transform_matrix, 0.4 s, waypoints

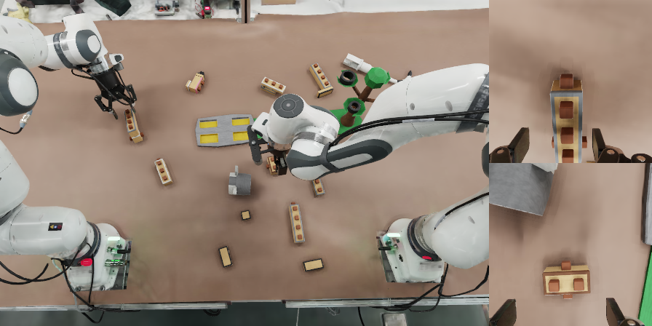R 270 -87 89, 0 0 -100, 98 18 0, 86. L 474 476 61, -52 -21 -83, 38 -92 -1, 62. Camera -94 18 1032, 35 1 -94, -1 -100 -1
right matrix: -0.182 0.983 -0.001 0.270 0.983 0.182 -0.001 -0.087 -0.001 -0.001 -1.000 0.089; gripper: 0.086
left matrix: 0.760 0.384 -0.524 0.474 0.322 -0.923 -0.210 0.476 -0.565 -0.008 -0.825 0.061; gripper: 0.062

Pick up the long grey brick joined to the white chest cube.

right matrix: -0.184 0.983 -0.001 0.270 0.983 0.184 -0.001 -0.087 0.000 -0.002 -1.000 0.089
left matrix: 0.769 0.378 -0.515 0.467 0.316 -0.926 -0.209 0.468 -0.556 -0.002 -0.831 0.037
